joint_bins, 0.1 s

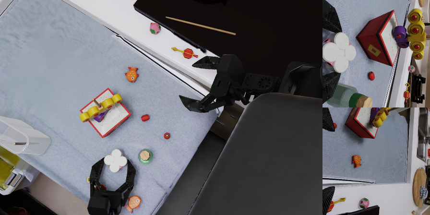R joints 59 -11 -3 -143 -7 24 4, 268 -217 163, 81 15 -57, 17 -98 -2, 95. L joints 13 29 -23 -84 4 -13 -34, 317 67 26, 42 -80 -43, -88 -47 0, 71. Camera 176 27 926, 12 -19 -97, -84 -55 0

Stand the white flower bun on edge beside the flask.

128 128 128 128 128 128 128 255 130 129 131 121 136 138 126 82
